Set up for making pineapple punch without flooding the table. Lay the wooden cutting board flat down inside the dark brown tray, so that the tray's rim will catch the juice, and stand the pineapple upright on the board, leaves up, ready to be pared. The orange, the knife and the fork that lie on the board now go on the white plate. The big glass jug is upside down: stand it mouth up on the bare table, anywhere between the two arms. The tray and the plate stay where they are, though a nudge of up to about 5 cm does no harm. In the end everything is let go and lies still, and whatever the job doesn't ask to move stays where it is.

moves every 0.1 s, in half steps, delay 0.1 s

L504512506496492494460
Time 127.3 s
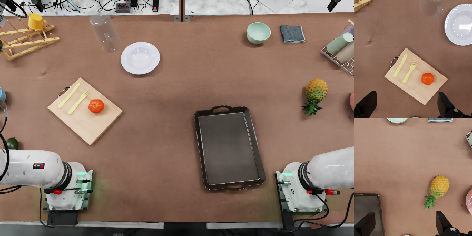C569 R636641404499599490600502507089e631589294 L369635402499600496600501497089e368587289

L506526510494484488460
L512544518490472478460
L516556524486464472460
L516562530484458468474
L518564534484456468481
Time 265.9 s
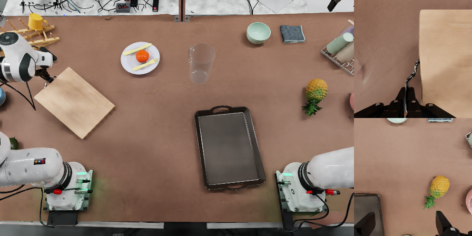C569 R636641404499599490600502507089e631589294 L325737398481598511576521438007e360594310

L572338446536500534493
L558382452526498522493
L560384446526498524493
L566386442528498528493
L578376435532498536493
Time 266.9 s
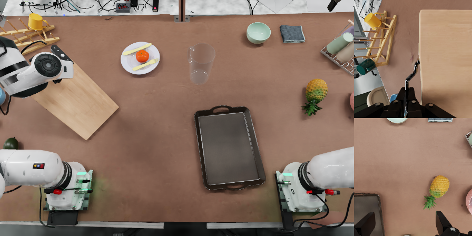C569 R636641404499599490600502507089e631589294 L350693381442569543553572456007e368590252

L579420417532500534493
L571436426528500528493
L550456444520498520493e464530450
L550462446518498518493e464520470
L556464444518498518493
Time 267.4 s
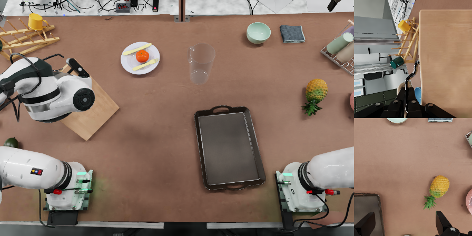C569 R636641404499599490600502507089e631589294 L364680369431546555536589470007e367598234

L568462436520498522493
L560468446516500518493
L562466446514500516493
L564462446512500512493
L572454442512498512493
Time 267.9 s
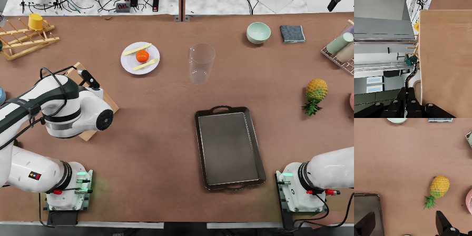C569 R636641404499599490600502507089e631589294 L373675360426531559524595480007e365599231

L560458456508498510493
L558420462506500506493
L556386466e450510492
L568388454500506498493e434518488
L578400439498514496493
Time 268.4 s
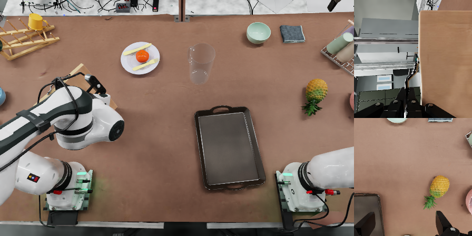C569 R636641404499599490600502507089e631589294 L382666354424523561518597485007e362601230

L582420429496520496493
L558440440498516498493
L556452438498516498493
L558462434500518500493
L569466426498520500493
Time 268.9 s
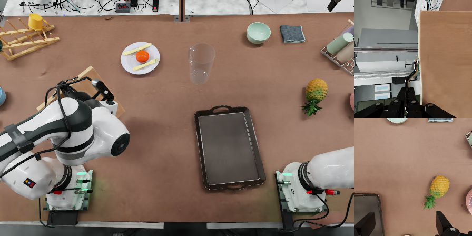C569 R636641404499599490600502507089e631589294 L394658345431526567519597482007e353603229

L560466436500518500493
L562464432498520500493
L564464430498520500493
L569464424498522498493
L558464434498518498493
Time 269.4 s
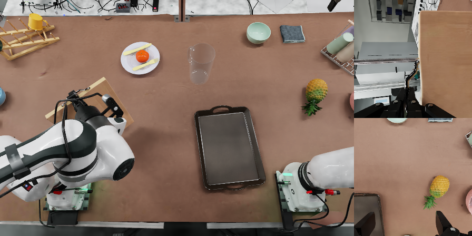C569 R636641404499599490600502507089e631589294 L406658336439527575517596479007e348604229

L560464432498518500493
L562466428498520500493
L569468422498522500493
L558470432498518500493
L560470430498518500493
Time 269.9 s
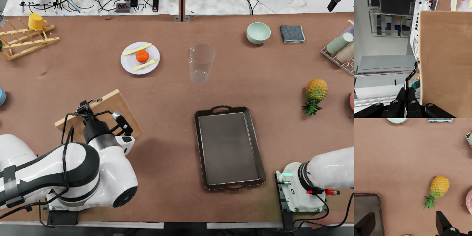C569 R636641404499599490600502507089e631589294 L417658326450528582515596477007e345605229

L564472428496518500493
L571474422494520502493e496488520
L560476432494518502493
L564480430494518502493
L568484428492518502493
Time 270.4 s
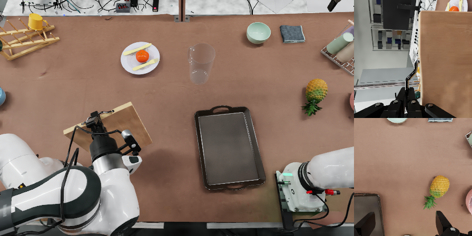C569 R636641404499599490600502507089e631589294 L428656316460528588513596475007e344606228

L575486421492520502493
L564486432492516502493
L568486430492518502493
L570486428492518502493
L577486421492520502493
